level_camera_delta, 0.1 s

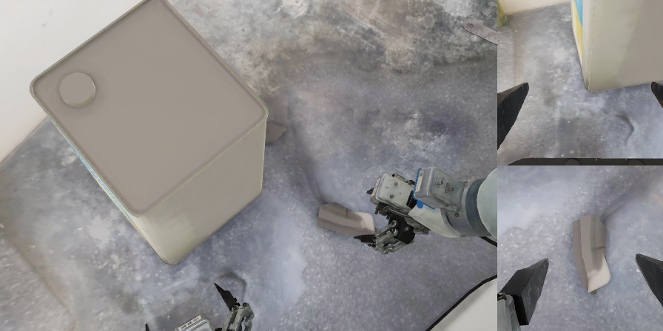R 185 1021 259, -48 86 17, 33 -1 95, 78. L -90 881 102, -41 60 69, 86 0 51, 101. Camera 1102, 0 95 32, 100 0 0

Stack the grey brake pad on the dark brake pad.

R489523505500500500501
